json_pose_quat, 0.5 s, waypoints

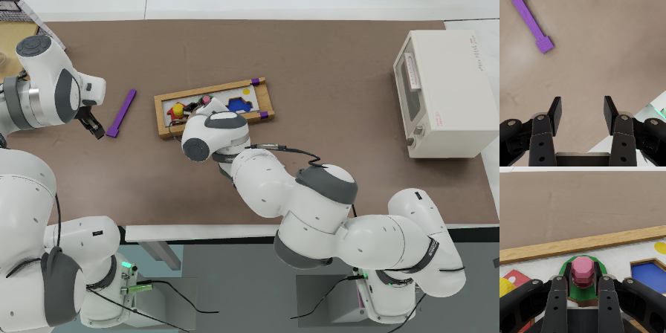R 515 122 53, 81 1 -58, 0 -100 -2, 28. L 330 410 208, 1 0 -100, -73 -69 0, 49. Camera -241 -13 1200, 42 0 -91, -1 -100 0
{"right": {"position": [0.515, 0.122, 0.053], "rotation": [0.009, -0.890, 0.002, -0.456], "gripper": 0.028}, "left": {"position": [0.330, 0.410, 0.208], "rotation": [0.001, -0.918, 0.397, -0.003], "gripper": 0.049}}

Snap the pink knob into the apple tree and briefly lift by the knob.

{"right": {"position": [0.515, 0.120, 0.087], "rotation": [0.009, -0.890, 0.001, -0.456], "gripper": 0.000}}
